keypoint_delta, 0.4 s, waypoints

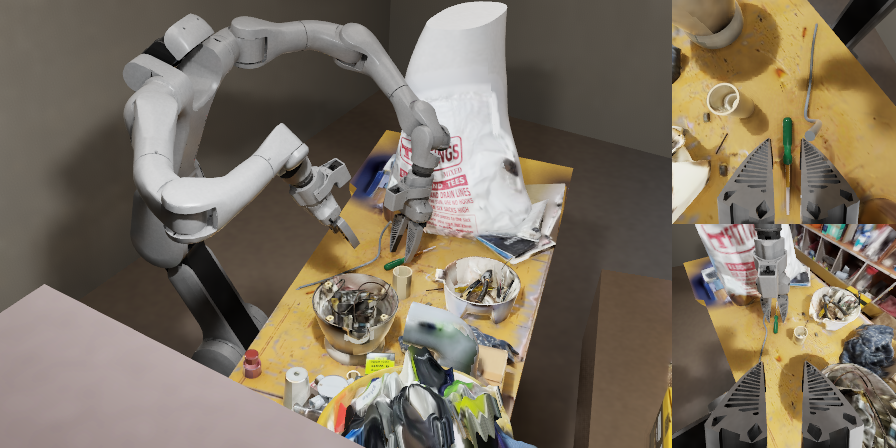R 22 1099 1556, 40 87 30, 60 0 -80, 67. L 178 1264 1710, -18 97 -14, -59 0 81, 51. Camera 1308, 0 56 83, 100 0 0

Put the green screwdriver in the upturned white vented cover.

R500500500498500504503500496 L503526505494496492488497499
